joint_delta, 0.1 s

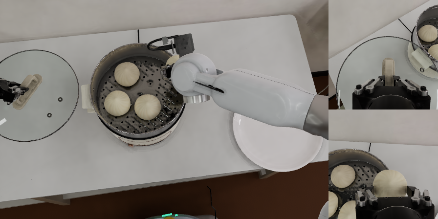R joints 43 64 -86 88 152 -20 53, 627 -60 268, 46 4 -89, 10 -99 1, 72. L joints -76 -41 135 -84 -96 26 30, 586 381 303, 38 -26 -89, -56 -83 0, 18. Camera 188 18 1241, 31 -2 -95, -8 -100 0

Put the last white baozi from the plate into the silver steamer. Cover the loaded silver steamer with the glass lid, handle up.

R459553537456510518535498 L500500500500500500500482
